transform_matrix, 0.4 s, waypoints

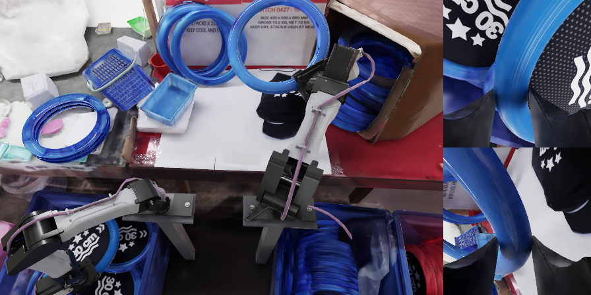R 310 -229 263, 84 7 -54, -44 -51 -74, 37. L -175 483 -264, 1 24 -97, 70 69 18, 37. Camera -313 -55 872, 53 6 -84, 5 -100 -4
right matrix: 0.327 -0.439 0.837 0.310 -0.859 -0.507 0.070 -0.229 0.393 -0.742 -0.542 0.263; gripper: 0.037
left matrix: -0.715 0.699 0.014 -0.175 0.682 0.692 0.236 0.483 0.155 0.178 -0.972 -0.264; gripper: 0.037

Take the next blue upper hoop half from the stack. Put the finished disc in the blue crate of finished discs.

right matrix: 0.324 -0.443 0.836 0.310 -0.858 -0.510 0.062 -0.229 0.399 -0.738 -0.545 0.264; gripper: 0.000
left matrix: -0.736 0.676 0.026 -0.168 0.666 0.717 0.204 0.465 0.119 0.167 -0.979 -0.298; gripper: 0.000
